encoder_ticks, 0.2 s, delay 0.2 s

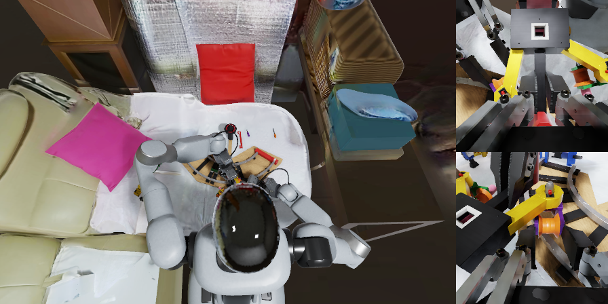R joints -61 47 -7 97 21 -6 -28, 406 -34 128, 42 77 -48, 88 -47 0, 30. L joints -23 -71 90 -76 -28 -21 62, 379 7 154, -43 -26 -87, -50 86 -1, 12. Camera -80 34 1396, 47 -1 -88, -2 -100 -1
1359,2581,1967,3147,2288,1980,1733,30,1781,1244,3076,1188,1728,1810,2756,12

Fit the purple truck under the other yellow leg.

1409,2573,1957,3099,2290,2010,1642,0,1782,1244,3076,1188,1728,1810,2755,0
